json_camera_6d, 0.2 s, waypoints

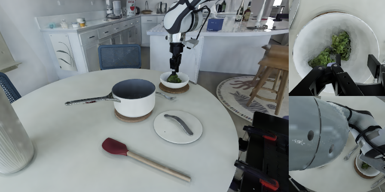R 180 -138 877, 5 89 45, -47 42 -78, 49. Camera 445, -2 -86 -51
{"arm": {"position": [0.180, -0.138, 0.877], "rotation": [0.884, 0.169, -0.437, -0.465, 0.425, -0.777], "gripper": 0.049}}

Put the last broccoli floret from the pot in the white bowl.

{"arm": {"position": [0.129, -0.139, 0.810], "rotation": [0.693, 0.295, -0.658, -0.720, 0.335, -0.608], "gripper": 0.049}}
